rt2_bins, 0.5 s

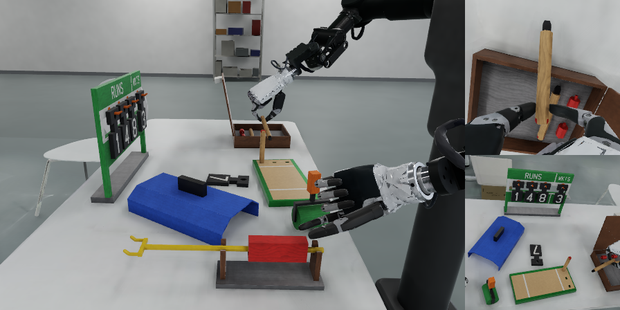R 439 -255 85, 8 -1 -100, 91 40 7, 12, tips -1 110 196, -2 156 203, -11 117 143, -31 122 144, -48 130 145. L 355 354 83, 80 32 -52, 9 -90 -42, 67, tips 26 86 198, 27 178 208, 31 119 145, 49 121 142, 66 128 140. Camera 427 808 370, 10 -93 -36, -99 -11 1

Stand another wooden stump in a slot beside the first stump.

0 136 172 129 81 116 157 250 128 128 128 128 128 128 128 128 128 128 128 128 128 128 128 128 128 128 128 128 128 63 128 127 128 128 128 128 128 128 128 128 128 128 128 128 128
